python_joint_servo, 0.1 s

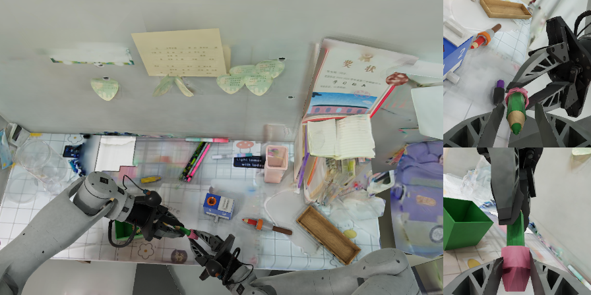R joints -39 -47 -35 -116 16 -2 -54, 283 68 133, 65 74 -15, 71 -53 47, 24. L joints 53 -23 -28 -101 -53 30 -59, 292 99 153, -19 -80 -56, -84 -16 51, 33. Camera 66 -32 1227, 41 2 -91, 4 -100 -1
right.servo_j([-0.686, -0.821, -0.609, -2.019, 0.271, -0.027, -0.943])
right.gripper.move(0.024)
left.servo_j([0.931, -0.409, -0.484, -1.769, -0.927, 0.520, -1.034])
left.gripper.move(0.033)

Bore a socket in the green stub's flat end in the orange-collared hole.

right.gripper.move(0.008)
left.servo_j([0.934, -0.417, -0.481, -1.770, -0.924, 0.522, -1.025])
left.gripper.move(0.032)
